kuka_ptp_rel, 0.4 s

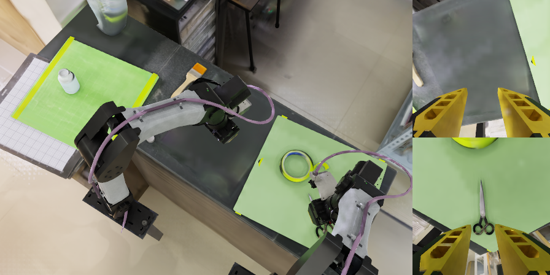R joints -8 96 59 -54 0 -56, 272 -270 58, -1 0 -100, 74 -68 -1, 38. L joints -23 99 70 -46 -2 -4, 336 92 94, 24 -7 -97, -32 -95 -1, 51. Camera -19 -69 1009, 31 18 -93, 51 -86 0

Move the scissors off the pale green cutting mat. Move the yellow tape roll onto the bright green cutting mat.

R: PTP_REL {A1 -0.17, A2 -0.02, A3 -0.03, A4 0.06, A5 -0.33, A6 0.01}
R: GRIP(37.5)
L: PTP_REL {A1 -4.99, A2 6.68, A3 7.38, A4 -0.96, A5 0.48, A6 0.95}
L: GRIP(47.8)
